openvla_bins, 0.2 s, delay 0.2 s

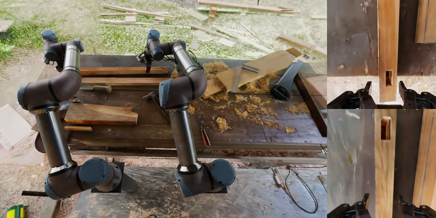R -126 -315 1246, -22 49 84, 1 87 -50, 58. L -770 -305 1232, -21 49 84, 1 86 -50, 58. Camera 970, 1 -50 -87

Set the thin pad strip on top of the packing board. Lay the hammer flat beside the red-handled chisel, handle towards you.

130 123 108 128 129 130 168 139 142 102 129 131 127 112
